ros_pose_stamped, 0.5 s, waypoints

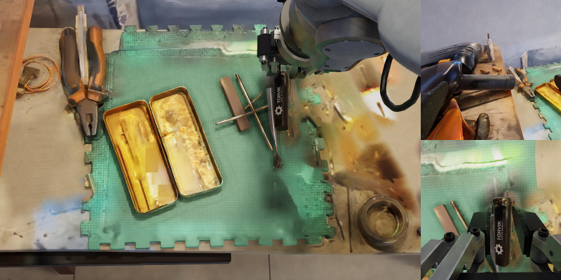R 649 -139 32, 19 -1 -98, -6 -100 0, 24. L 419 224 221, 96 -11 -27, -12 -99 -2, 100. Camera 297 1 705, 36 -6 -93, -2 -100 6
right_pose: {position: {x: 0.6489, y: -0.1388, z: 0.0318}, orientation: {x: 0.995, y: -0.032, z: 0.096, w: 0.001}}
right_gripper: {position: 0.0244}
left_pose: {position: {x: 0.4188, y: 0.2241, z: 0.2206}, orientation: {x: 0.794, y: -0.054, z: 0.605, w: 0.028}}
left_gripper: {position: 0.1004}

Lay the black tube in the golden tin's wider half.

right_pose: {position: {x: 0.6510, y: -0.1409, z: 0.0196}, orientation: {x: 0.995, y: -0.034, z: 0.095, w: 0.003}}
right_gripper: {position: 0.0240}
